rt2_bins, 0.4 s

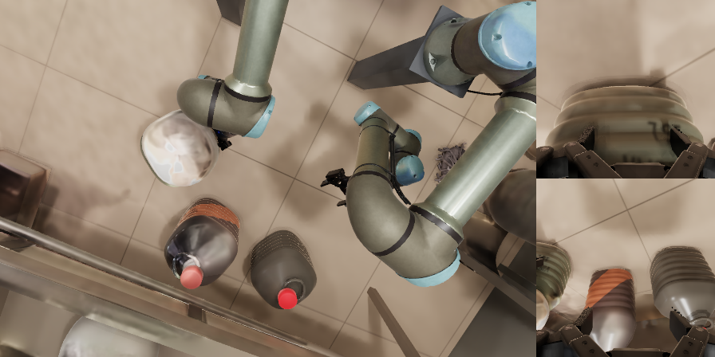R -479 -282 458, -62 30 -72, -43 -90 0, 88. L -513 186 115, -45 34 -82, -62 -78 2, 87. Camera -314 85 1531, -18 -14 -97, 43 -90 5

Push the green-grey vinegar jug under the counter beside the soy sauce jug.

0 128 128 128 128 128 128 0 124 130 131 128 128 128 2
